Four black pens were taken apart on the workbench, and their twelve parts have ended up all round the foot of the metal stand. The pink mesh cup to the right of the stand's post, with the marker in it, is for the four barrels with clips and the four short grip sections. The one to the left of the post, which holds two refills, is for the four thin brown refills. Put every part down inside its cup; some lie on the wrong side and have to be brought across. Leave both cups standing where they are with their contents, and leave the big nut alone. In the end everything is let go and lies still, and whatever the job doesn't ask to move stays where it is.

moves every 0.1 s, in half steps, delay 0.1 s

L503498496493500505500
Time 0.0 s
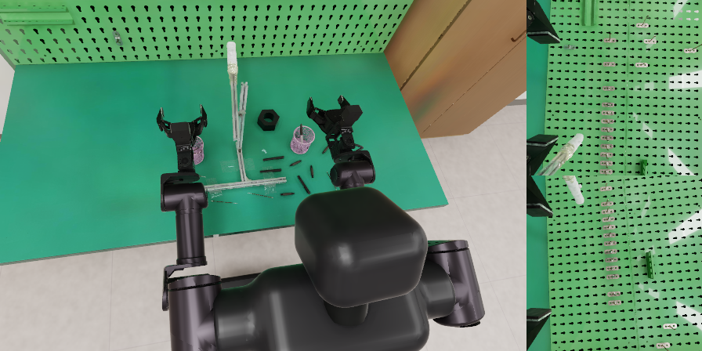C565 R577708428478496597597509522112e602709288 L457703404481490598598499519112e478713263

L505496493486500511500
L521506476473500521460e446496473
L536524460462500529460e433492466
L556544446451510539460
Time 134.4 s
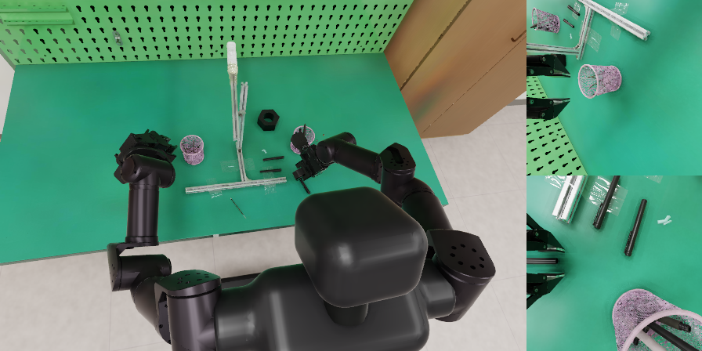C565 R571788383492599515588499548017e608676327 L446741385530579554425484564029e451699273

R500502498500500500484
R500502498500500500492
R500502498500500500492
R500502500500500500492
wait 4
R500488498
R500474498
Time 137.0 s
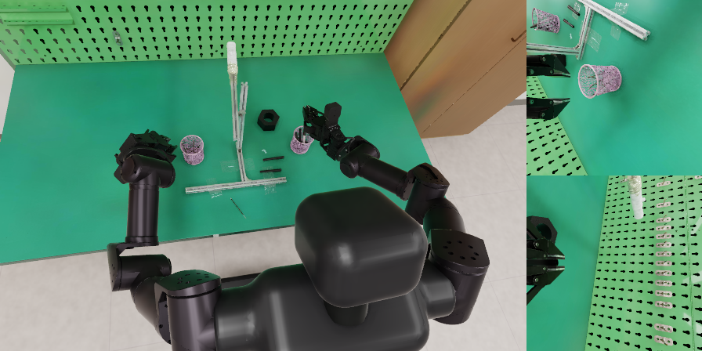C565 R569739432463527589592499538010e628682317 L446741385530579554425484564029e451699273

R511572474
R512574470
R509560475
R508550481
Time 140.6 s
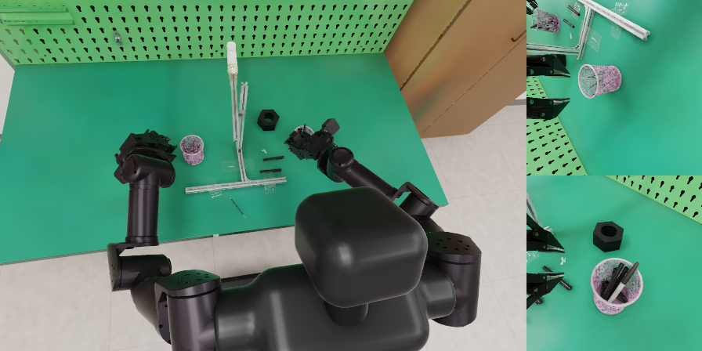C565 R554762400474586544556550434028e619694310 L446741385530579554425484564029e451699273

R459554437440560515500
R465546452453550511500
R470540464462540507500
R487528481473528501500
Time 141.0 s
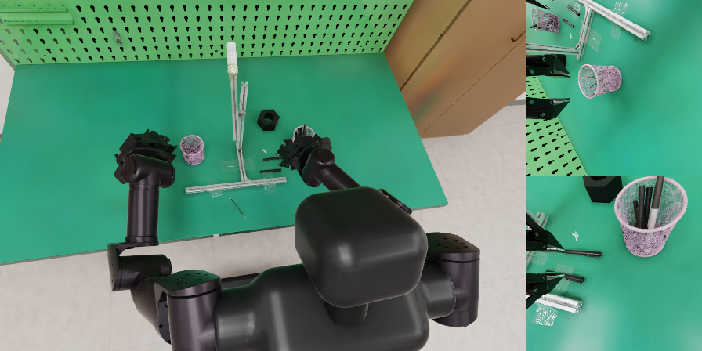C565 R548772390479596519522524405028e604697309 L446741385530579554425484564029e451699273

R489516492484518501500
R498506500494508501500
Re504492509
Re506492509
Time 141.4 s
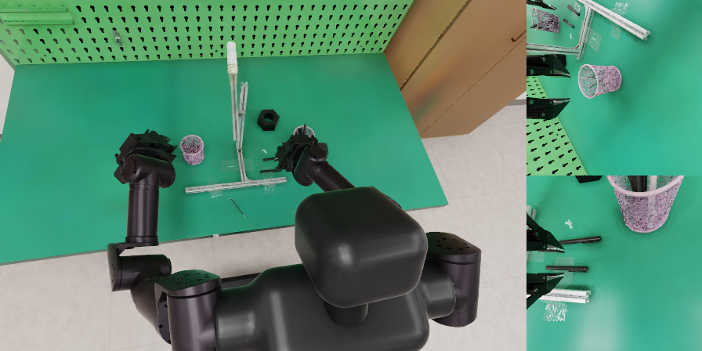C565 R546775388479597514515517403028e598696310 L446741385530579554425484564029e451699273

R506498503
R504498503
hold
hold
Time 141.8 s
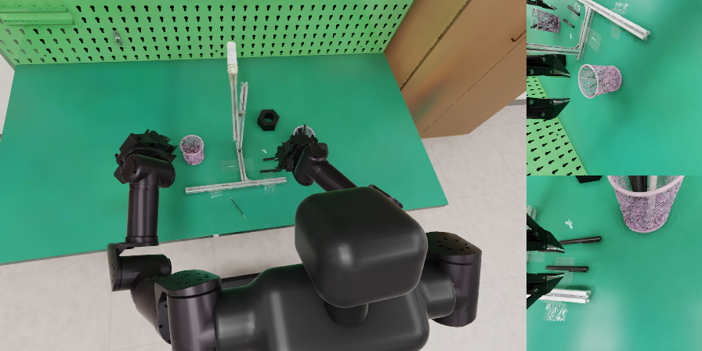C565 R547774389480597514515517403028e599696311 L446741385530579554425484564029e451699273

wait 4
R500514500
R500530498498502500500
R499546496498504500500
R496550497
R497544495
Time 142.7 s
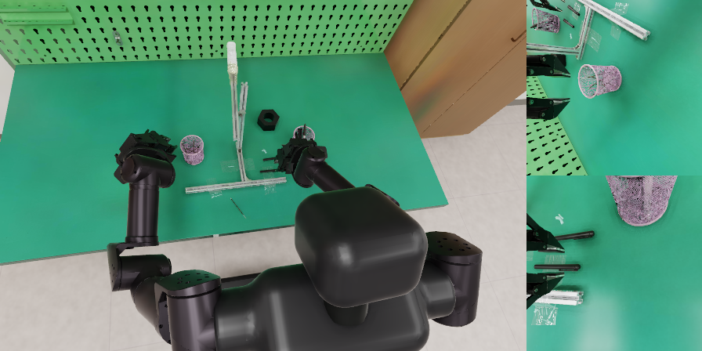C565 R547783389480597514513517402028e595695312 L446741385530579554425484564029e451699273

R496536497
R496522499
R496512499e494488511
R496504501500500500472e500490510
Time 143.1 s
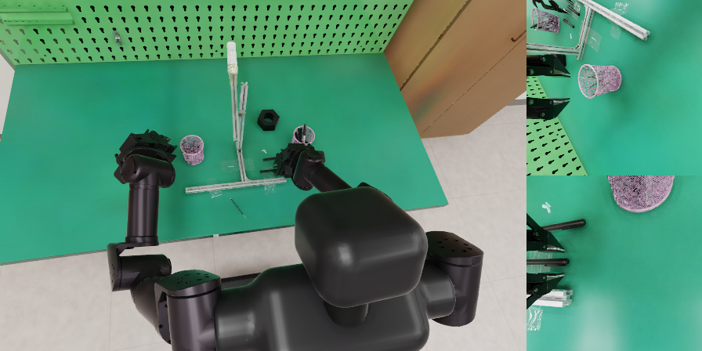C565 R547788388480597514513517402028e592693313 L446741385530579554425484564029e451699273

R505500505502500498472
R504500503502500500484
R500502498500500500489
R498500498500500500489
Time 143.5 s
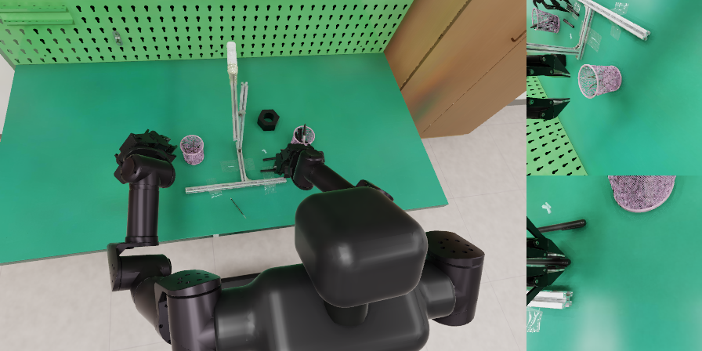C565 R547788388480597515513517402012e592692314 L446741385530579554425484564029e451699273

R498500500500500500489
hold
hold
hold
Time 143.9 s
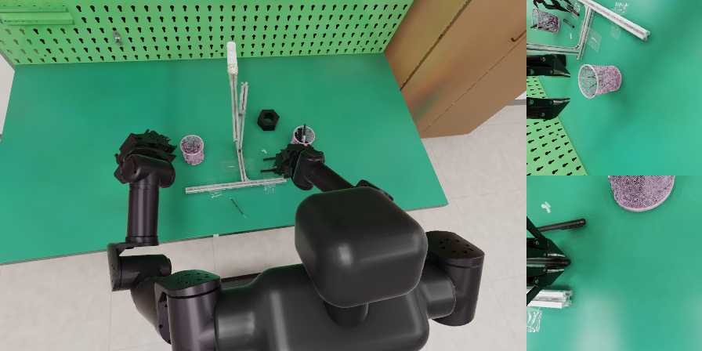C565 R547788388480597514512517402012e592693313 L446741385530579554425484564029e451699273

hold
R500486500
R500470500502498498490
R508442510513488494490
R517420516520478492490
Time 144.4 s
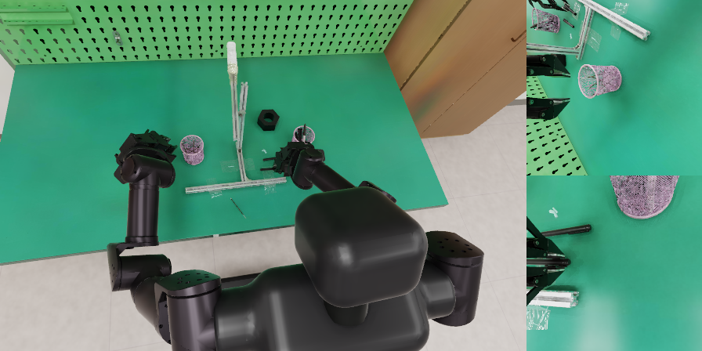C565 R547781389481597517516521404012e598693313 L446741385530579554425484564029e451699273

R535406538532468484490
R552400555539462477490
R564408570542458472490
R572416581543458468490
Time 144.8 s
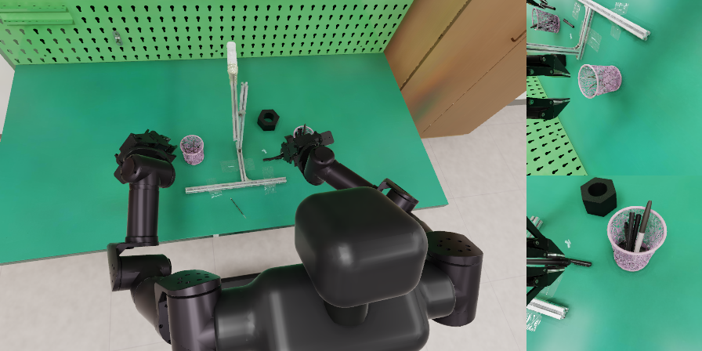C565 R555762399488592538545539420012e613691314 L446741385530579554425484564029e451699273

R575428584542460463490
R575434586540462461490
R565450574531470465490
R557460564524478470490
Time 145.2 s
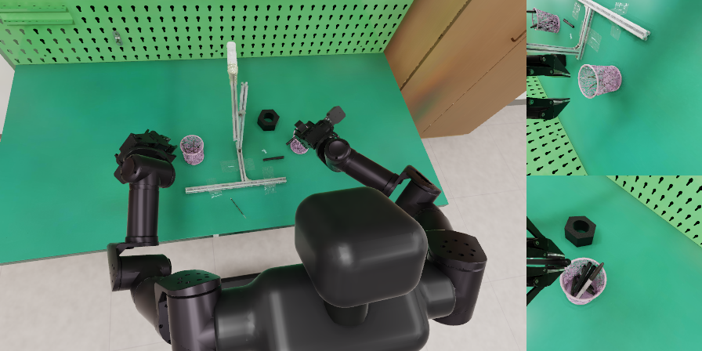C565 R568750415497580560575542448012e623684318 L446741385530579554425484564029e451699273

R540476545516486479490
R527484528511492488490
R512494513505496495490
R507498505
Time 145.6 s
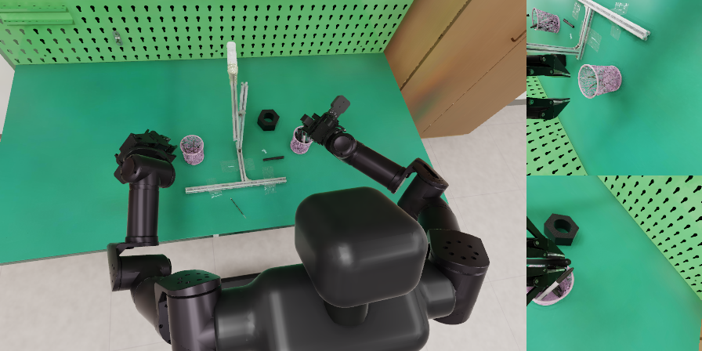C565 R573746421500575566582538458012e625680320 L446741385530579554425484564029e451699273

hold
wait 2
R511496508503498494490
R517492516506494489490
R530486532512490482490
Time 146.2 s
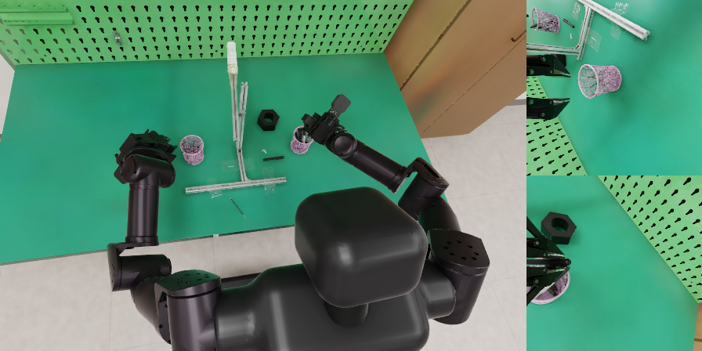C565 R575746423501573568585535461012e625679321 L446741385530579554425484564029e451699273

R540484545517486475490
R539492542518486473490
R532500533515488474490
R506528503509492485490
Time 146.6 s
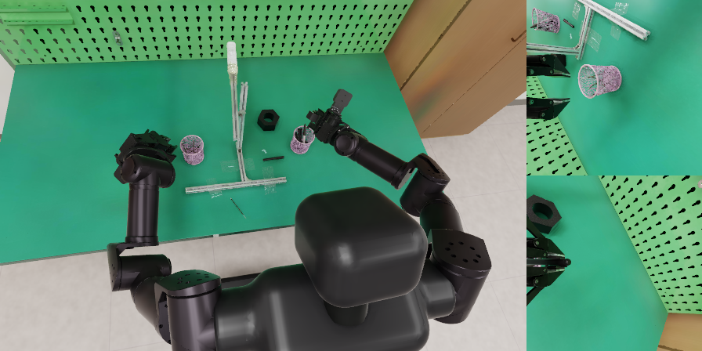C565 R583744431507564577594523473012e624678322 L446741385530579554425484564029e451699273

R486552479504496493490
R475570462
R473574460
R478562467
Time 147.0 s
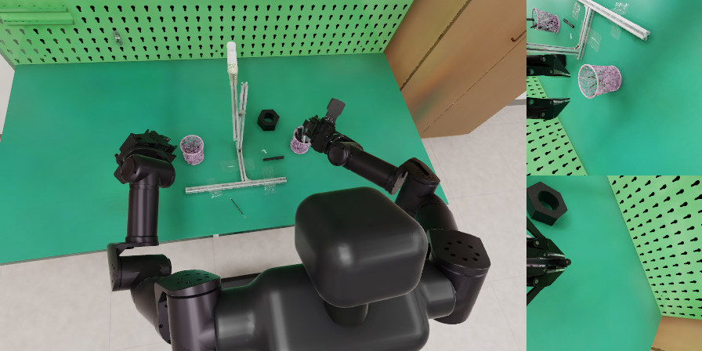C565 R580755427507562578595520475012e621682320 L446741385530579554425484564029e451699273

R481550472
R487532483
R490522488
R495510495500502502514
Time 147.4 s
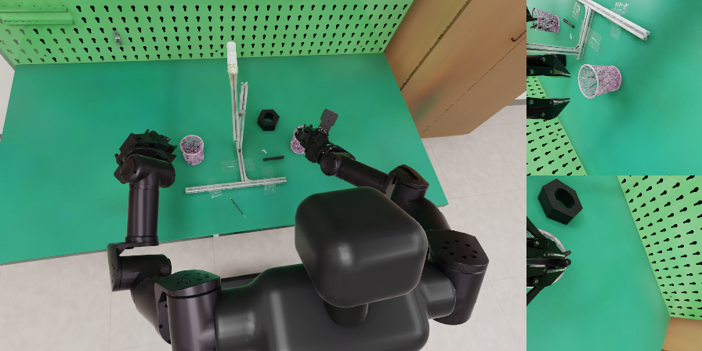C565 R577762423507562578595520475012e618685319 L446741385530579554425484564029e451699273

R496504497500500502513
R498502498500500500510
Re499508494
hold
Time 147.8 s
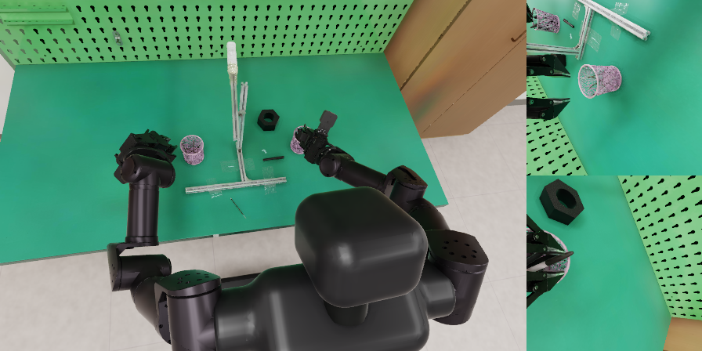C565 R577762423507562578595519476024e617686318 L446741385530579554425484564029e451699273

R498504498
hold
hold
hold
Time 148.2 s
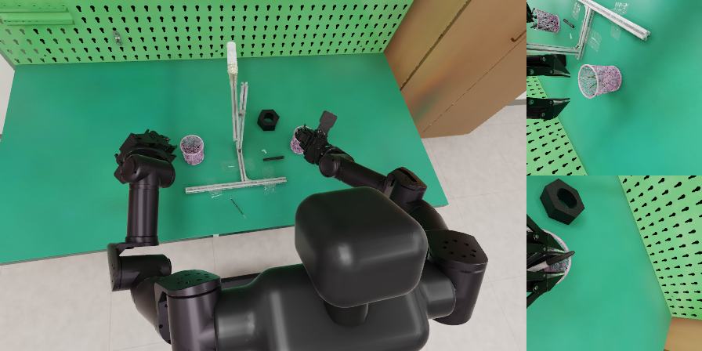C565 R577762423507562578595520475024e617687318 L446741385530579554425484564029e451699273

hold
hold
hold
R504488503
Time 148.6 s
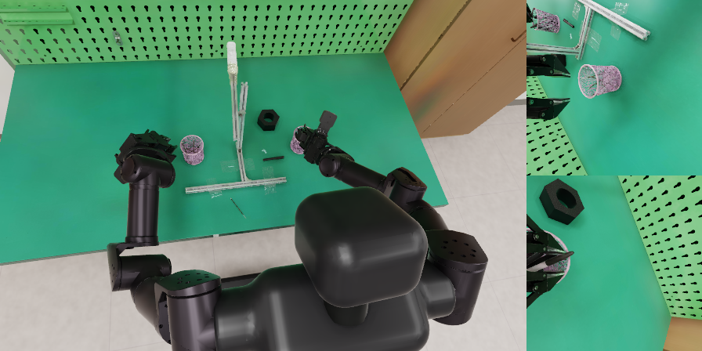C565 R577762423508562578595520475024e618686318 L446741385530579554425484564029e451699273

R505478507
R504460509498492498527
R502448509495484495527
R487452485494468489517
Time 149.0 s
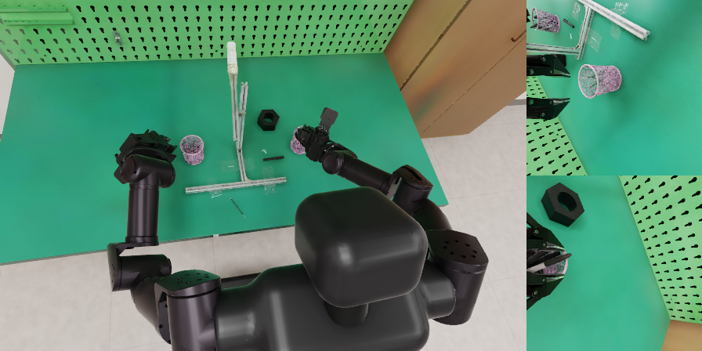C565 R577757423504564576597517480046e622683319 L446741385530579554425484564029e451699273

R469462459491456484500
R449484437489444482500
R440492433492436480500
R434516432494432480500
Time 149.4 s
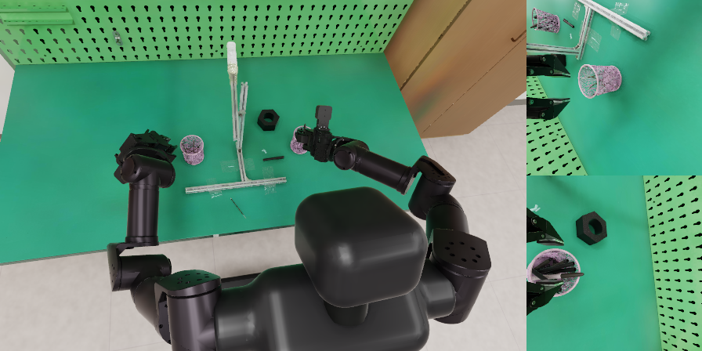C565 R567754411484571569598504519050e630676320 L446741385530579554425484564029e451699273

R433530438497432483500
R440554454499438485500e478506506
R443568470502442488500e460520506
R458572486502458492500
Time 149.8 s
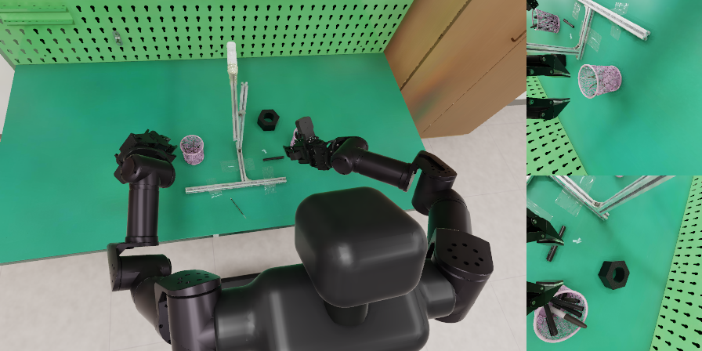C565 R555761402464574558582495557050e629674322 L446741385530579554425484564029e451699273

R470568496501470494500
R483546505501482496500
R491532502500490498500
R495514503
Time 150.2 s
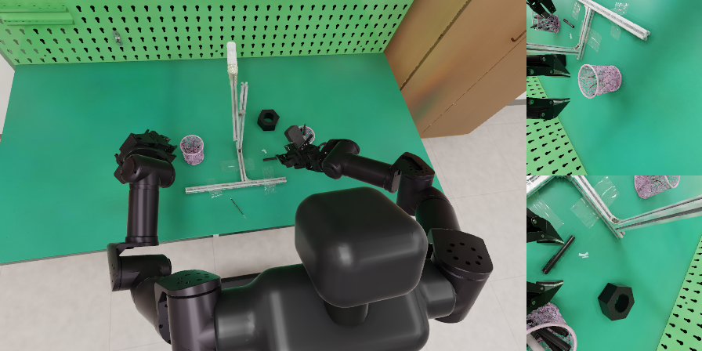C565 R550773402456574550568491573050e620678323 L446741385530579554425484564029e451699273

R498506498
hold
hold
hold
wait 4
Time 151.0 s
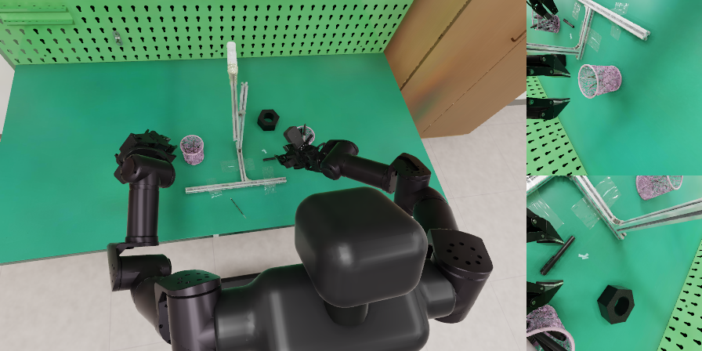C565 R550774402456574550568491573050e618680323 L446741385530579554425484564029e451699273

hold
R497514504
R492528509
R488544510
R486552509
R489546506
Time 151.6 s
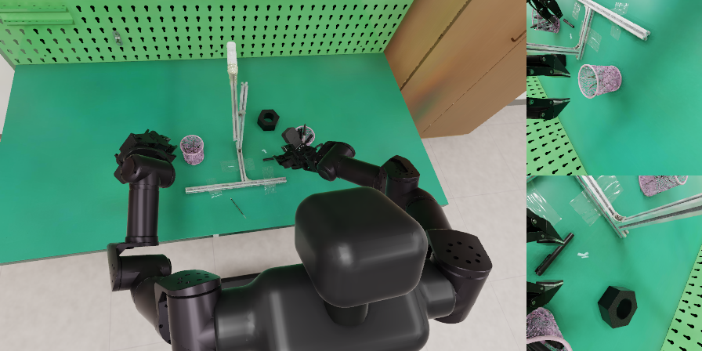C565 R548781404455574550567491573050e611683322 L446741385530579554425484564029e451699273

R489538504
R491524504
R493516503
R498508502500502500460
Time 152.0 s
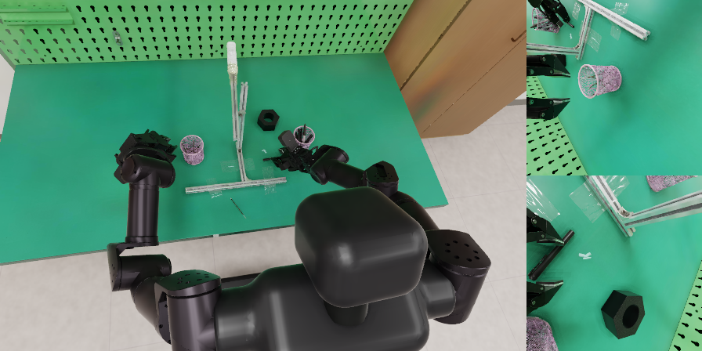C565 R546787405455574550567491573050e601687320 L446741385530579554425484564029e451699273

R500504500500502500460
R500500500500500500463
R500500500500500500481
R500500502500500500490
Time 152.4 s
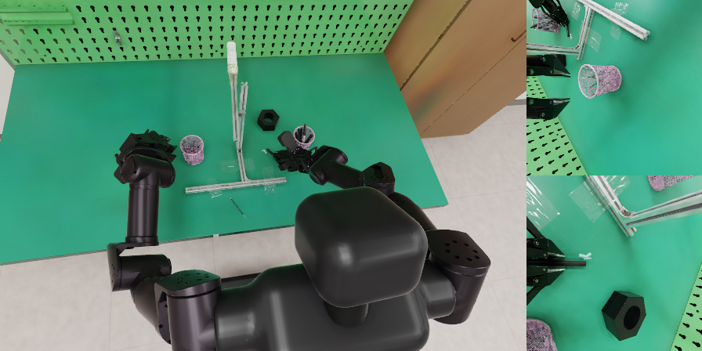C565 R546787405455574550568491573012e600687319 L446741385530579554425484564029e451699273

R500500502500500500490
R500498500500500500490
hold
hold
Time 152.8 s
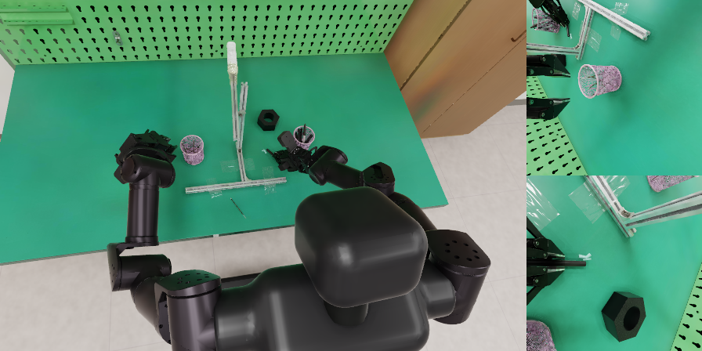C565 R546787405455574550567492573011e600687320 L446741385530579554425484564029e451699273

hold
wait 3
R500488500500500498490
R500474500503498496490
R499446504511484486490
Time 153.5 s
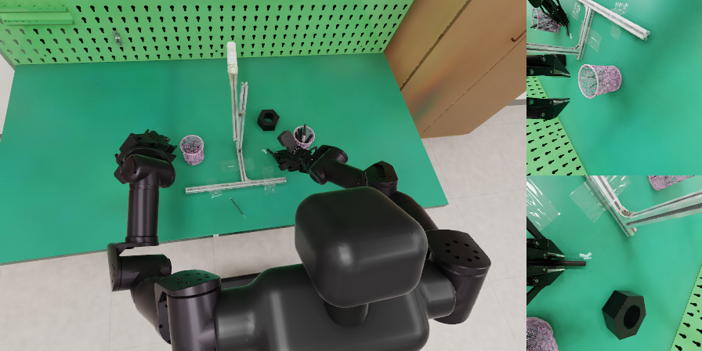C565 R546786405456575550567490573011e603685321 L446741385530579554425484564029e451699273

R503428505518474473490
R506408511525460458490
R509398516529448447490
R515398525530442441490
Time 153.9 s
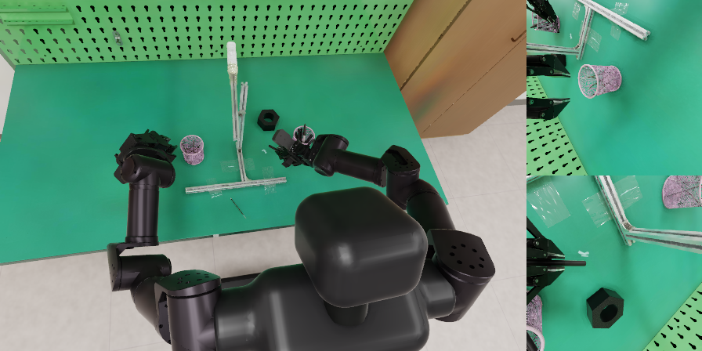C565 R549770405466579551538461584012e613672328 L446741385530579554425484564029e451699273

R519404528528440438490
R525416529525438436490e497416528
R528422532521434435490e489418522
R533436531517434434490
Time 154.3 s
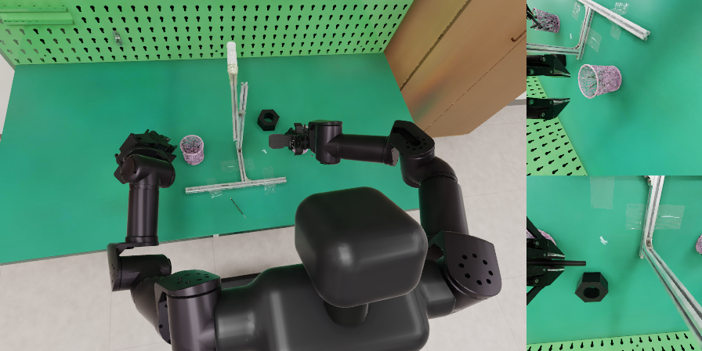C565 R554755410478582553483443581011e613656334 L446741385530579554425484564029e451699273

R540444536515432432490
R543454539512430431490
R550462545508432428490
R554476545505434432490
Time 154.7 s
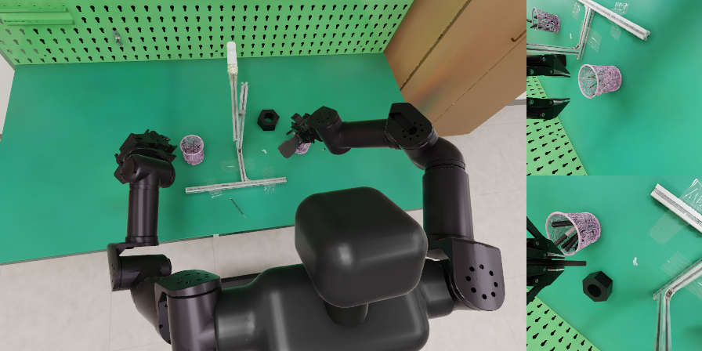C565 R562747416493585553423462551011e608642337 L446741385530579554425484564029e451699273

R553486543501434435490e467496502
R547502532497446442490e471518500
R534514523496460456490
R515522505496472471490
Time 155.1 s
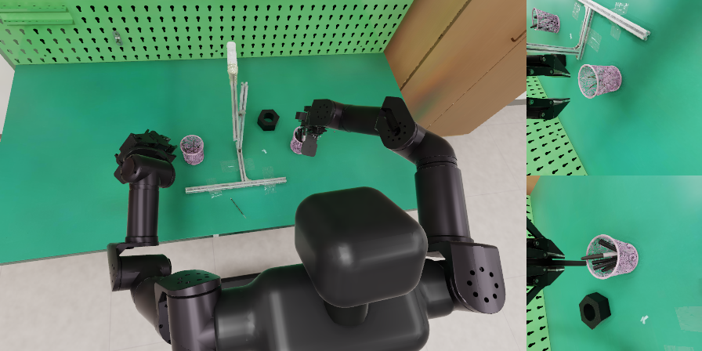C565 R572745424508585552400505507011e600641337 L446741385530579554425484564029e451699273

R506518499498482481490
R501512496498492491490
R498506498e506512499
Re510508500
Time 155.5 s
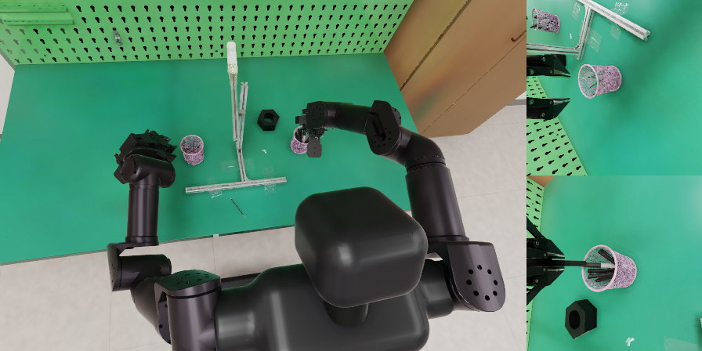C565 R573747424511584552401513500011e597643337 L446741385530579554425484564029e451699273

R503504496
R503504496
R503504496
hold
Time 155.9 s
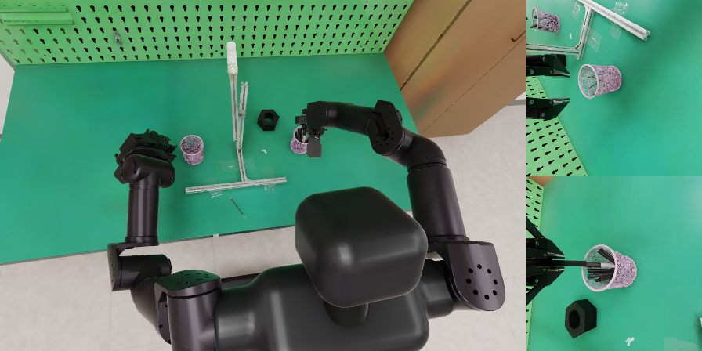C565 R573747424511585552401513500011e598645337 L446741385530579554425484564029e451699273

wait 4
R501514496
R500528492
R501552486
R502568480
R502568478e508558489
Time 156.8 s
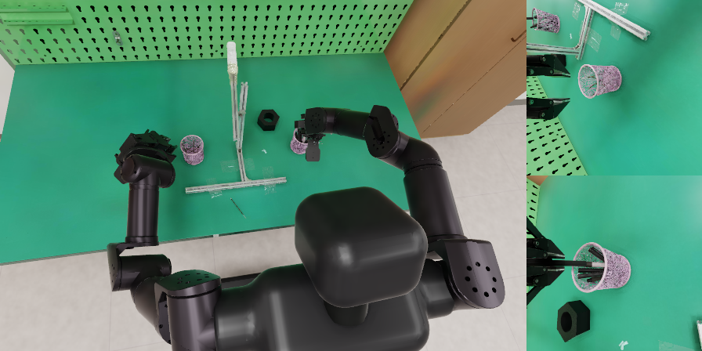C565 R574756421511585552401513500011e598650336 L446741385530579554425484564029e451699273

R502558480e510554490
R503540486
R504526493
R500508500502500500514
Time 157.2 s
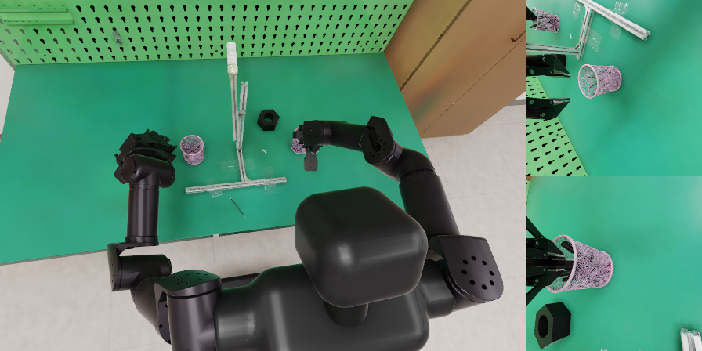C565 R574764418512585552401514500011e598657335 L446741385530579554425484564029e451699273

R496502501502500500513
R498500500500500500510
Re508506500
Re508506500
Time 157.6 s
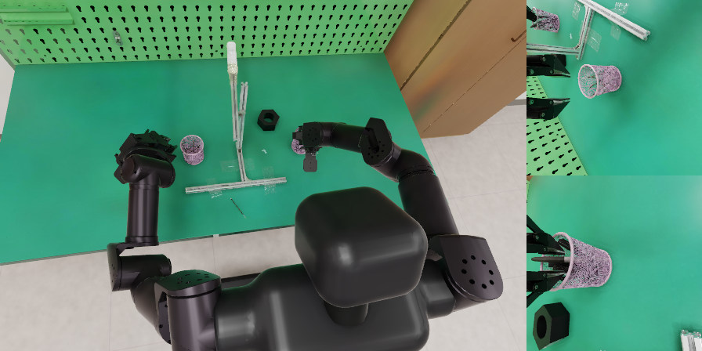C565 R574765418512584552401514500023e598658334 L446741385530579554425484564029e451699273

hold
hold
hold
hold
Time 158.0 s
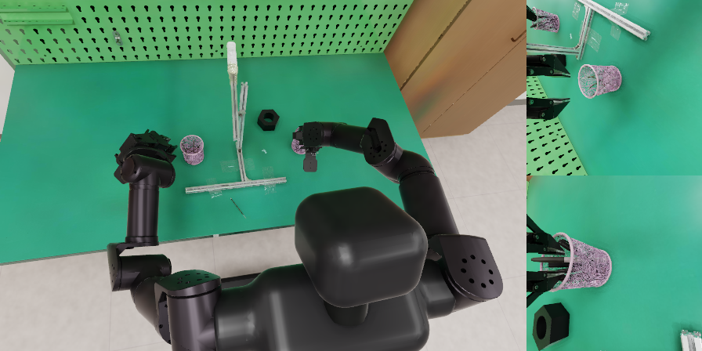C565 R574765418512585552401513500023e599659334 L446741385530579554425484564029e451699273

hold
hold
hold
hold
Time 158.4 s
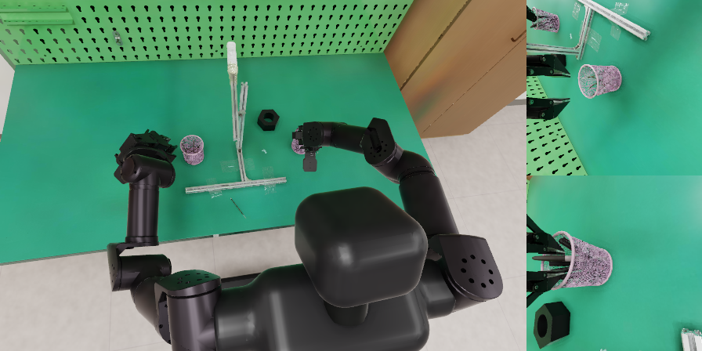C565 R574765418511585552401513500023e599658335 L446741385530579554425484564029e451699273

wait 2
R500488502 L505494497499506506500
R499478506 L509490494500512512500
R500456510500500500507 L534498484500526522495
R504440511500500500507 L555510470498536532495
R529436498502500502505 L578532456494548540500
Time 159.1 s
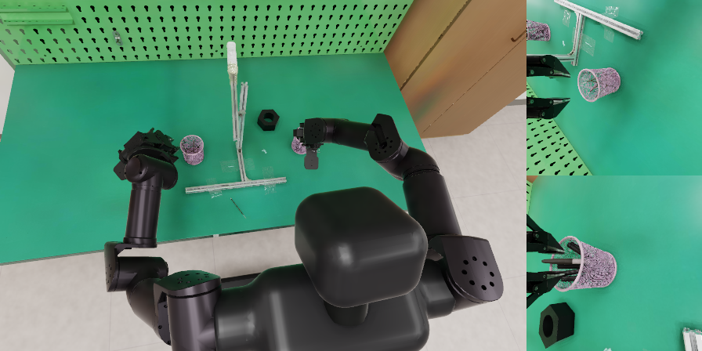C565 R575760419512585552401514500027e602654335 L450740383526582551437475573027e449699271

R554442482e593440502 L589546450492558543500
R583448463e614442490 L594556447490564541500
R590450457 L592556449488564538500
R577454460 L587556450487566536500
